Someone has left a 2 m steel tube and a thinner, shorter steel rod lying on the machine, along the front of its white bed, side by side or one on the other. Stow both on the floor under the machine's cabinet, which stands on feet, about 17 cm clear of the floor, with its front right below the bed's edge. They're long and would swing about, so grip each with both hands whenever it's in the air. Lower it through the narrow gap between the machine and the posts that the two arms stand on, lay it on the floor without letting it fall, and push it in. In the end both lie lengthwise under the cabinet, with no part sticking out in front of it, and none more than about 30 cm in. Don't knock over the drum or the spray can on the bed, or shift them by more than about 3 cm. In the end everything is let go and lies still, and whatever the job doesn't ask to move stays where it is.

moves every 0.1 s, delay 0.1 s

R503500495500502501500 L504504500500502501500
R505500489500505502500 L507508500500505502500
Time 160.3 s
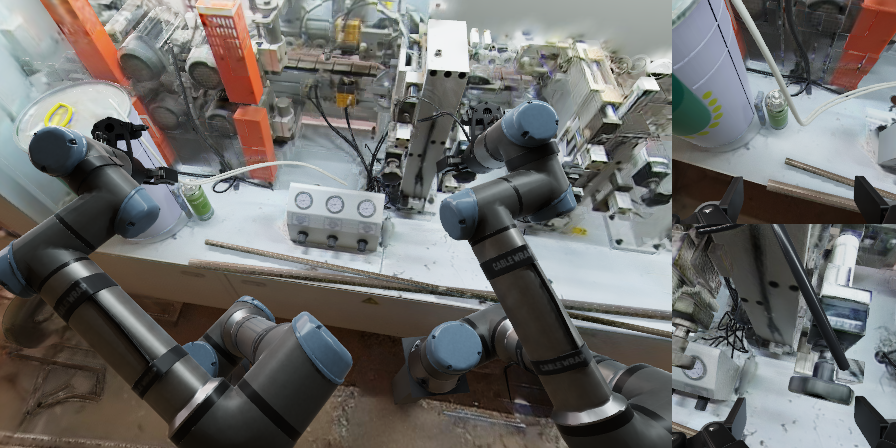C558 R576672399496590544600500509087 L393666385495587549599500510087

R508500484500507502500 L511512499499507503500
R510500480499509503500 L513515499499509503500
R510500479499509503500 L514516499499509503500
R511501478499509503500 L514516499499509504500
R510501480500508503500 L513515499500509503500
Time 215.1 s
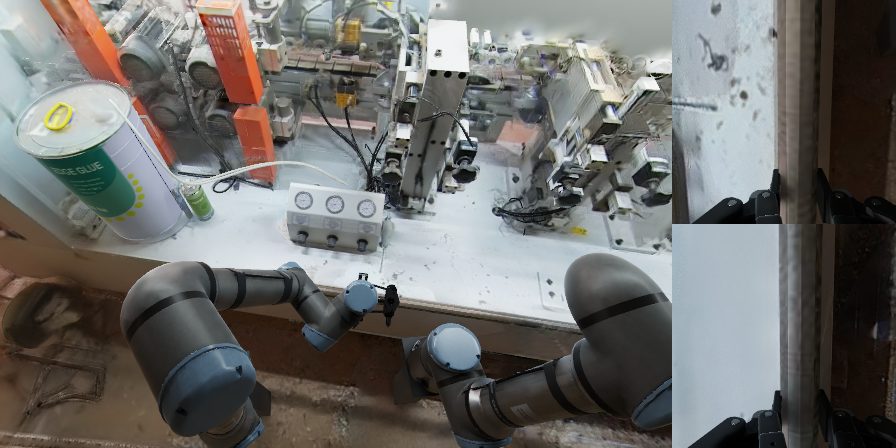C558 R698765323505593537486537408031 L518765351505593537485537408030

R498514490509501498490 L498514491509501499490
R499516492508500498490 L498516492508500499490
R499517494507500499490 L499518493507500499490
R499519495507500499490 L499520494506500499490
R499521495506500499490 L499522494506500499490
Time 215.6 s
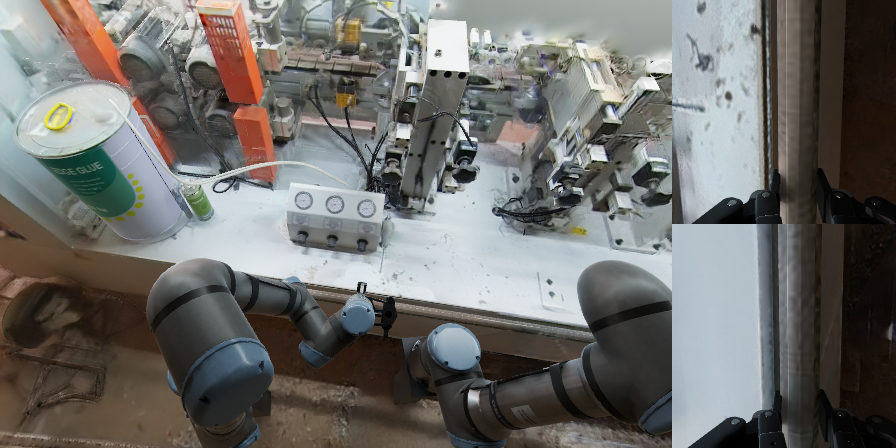C558 R697770320507589545486546412031 L518770349507589545486546412030

R499517496505500499490 L499518495505500499490
R499517497504500499490 L499518496503500499490
R499518498 L499519497
R500520498 L499521498
R500522499 L499523498
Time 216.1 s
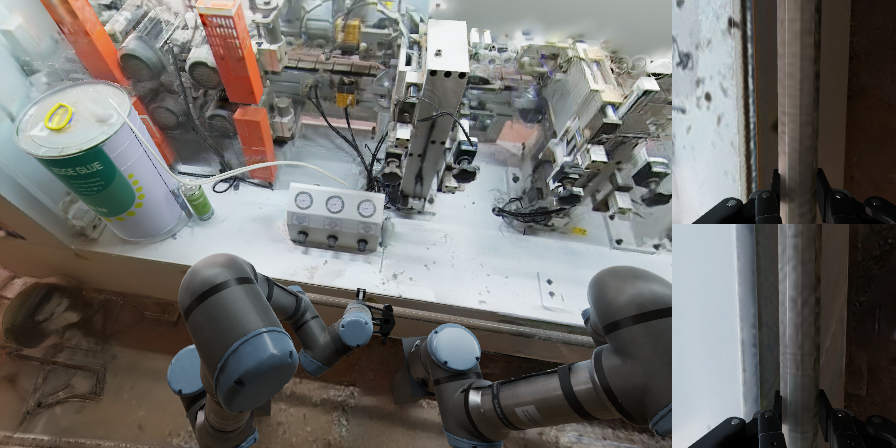C558 R697776319508587549486549414031 L517776348508587549486549414030

R500523499 L499524498501500500490
R500523499 L499524498
R500524499 L499525498
R500522499 L499523498
R500522499 L499523498
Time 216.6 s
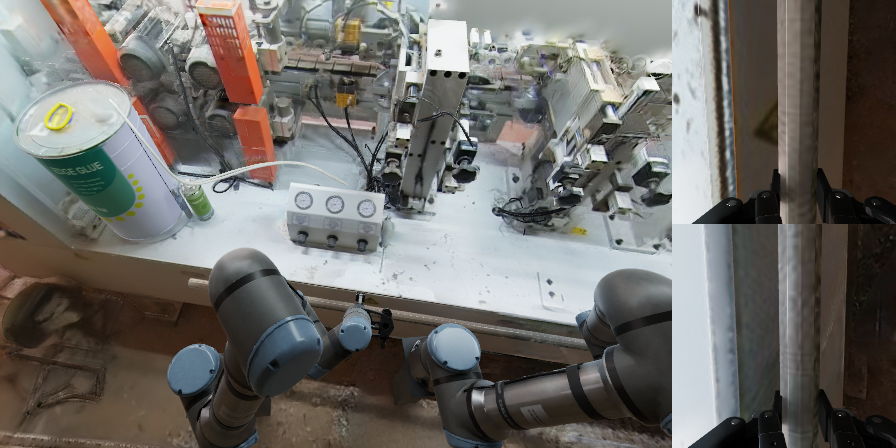C558 R697784319508587549486549414031 L517783348508587549486550414030

R500522499501500500490 L499523498
R500522499 L500523499
R500523499 L500524499
R501523500 L500524499501500500490
R501523500 L500524499
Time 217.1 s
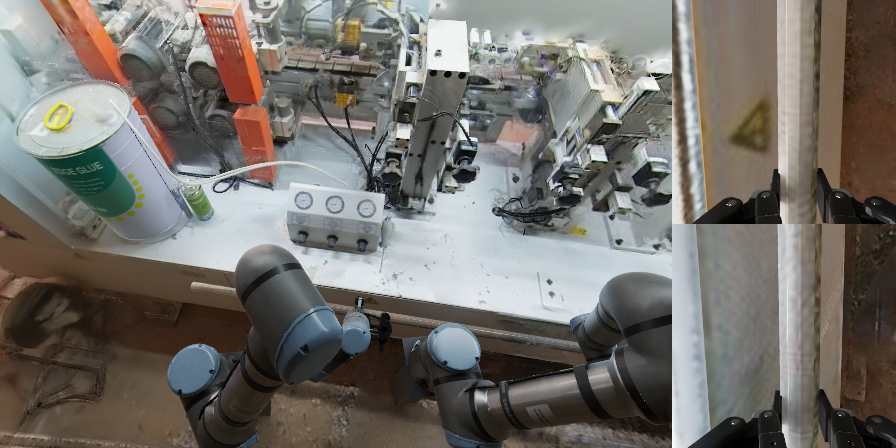C558 R697791319507587549486550414031 L517791347508587549486550414030

R501523500 L500524499
R501521499 L500523499
R501521499 L500523499
R501522499501500499490 L500523499
R501522500 L500523499
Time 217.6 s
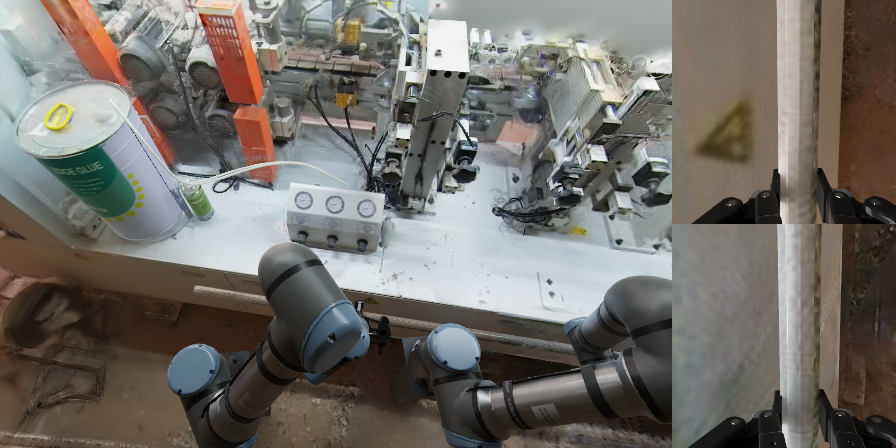C558 R697798319507587549486550415031 L517798347508586550486550415030

R501523500 L500524499
R501523500 L500524499
R501523500 L500524499
R501523500 L501524499
R501521500 L501523499501500500490
